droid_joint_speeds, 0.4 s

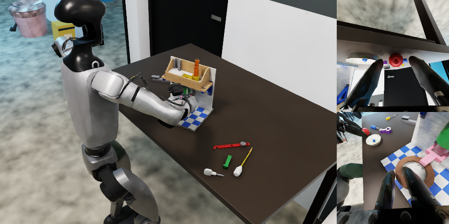R joints -50 -47 68 14 43 3 39, 293 -37 61, 13 77 -63, 99 -14 3, 15. L joints -14 89 -85 -41 101 33 -61, 175 236 27, 62 25 -74, -37 93 0, 55. Camera -293 -829 783, 47 65 -60, 81 -58 0

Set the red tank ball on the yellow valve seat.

[0.00, 0.01, 0.00, 0.02, -0.01, -0.01, 0.00, 1.00, -0.01, -0.02, 0.00, 0.03, -0.02, -0.01, 0.02, 0.22]
